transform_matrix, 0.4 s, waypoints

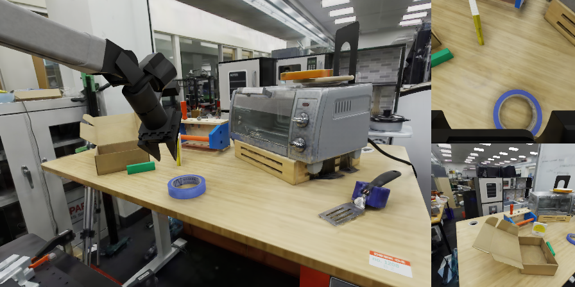R 388 -37 105, 60 18 -78, 34 -94 5, 42. Camera -23 -444 289, 82 51 -27, 51 -86 -6
matrix: 0.728 0.339 0.596 0.388 0.293 -0.940 0.177 -0.037 0.620 0.046 -0.783 0.105; gripper: 0.042

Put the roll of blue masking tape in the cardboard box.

matrix: 0.759 0.368 0.537 0.386 0.307 -0.930 0.204 -0.034 0.574 0.010 -0.819 0.068
